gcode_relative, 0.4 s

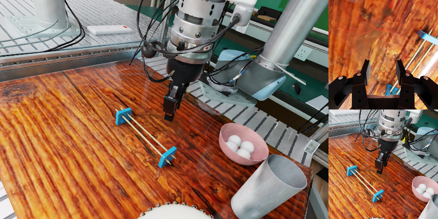R 437 54 91, -12 -3 -99, 91 39 -12, 46. Camera 753 242 364, -66 -45 -60, -67 71 21

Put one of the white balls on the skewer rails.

G91 G1 X-49.5 Y75.9 Z1.9 A1.3 B-3.2 C13.7 S45.7
